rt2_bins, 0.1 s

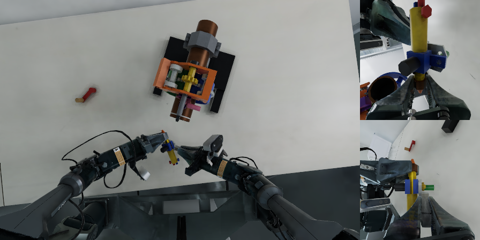R 209 -15 87, 34 82 -45, 29 -55 -78, 12. L 258 48 100, 33 -87 -38, 2 40 -91, 21. Camera 296 -17 696, 2 1 -100, -5 -100 -1

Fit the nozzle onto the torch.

0 128 128 128 128 128 128 255 128 128 128 128 128 128 206
